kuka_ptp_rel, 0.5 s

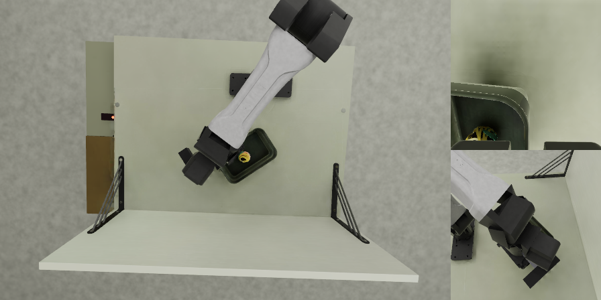R joints -35 80 51 -58 -10 19, 180 -70 71, 14 12 -98, -80 -58 -18, 3. Camera 154 -112 717, 8 1 -100, -4 100 1

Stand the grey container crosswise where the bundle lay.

PTP_REL {A1 -12.65, A2 3.39, A3 2.94, A4 0.41, A5 0.32, A6 -0.17}
GRIP(0.0)
